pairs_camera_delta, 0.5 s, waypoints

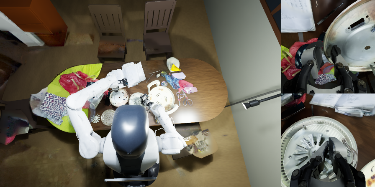R -3 48 1268, -70 -45 55, 69 -62 37, 0. L -236 -40 1204, -4 24 97, 32 92 -22, 16. Camera 1324, 1 -31 -95

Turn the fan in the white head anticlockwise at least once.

R: position x=-15 y=+52 z=-16 rotation rx=-0.6 ry=+0.2 rz=+0.1 | L: position x=+0 y=+0 z=+0 rotation rx=+0.1 ry=-0.8 rz=-0.1 grip=-16
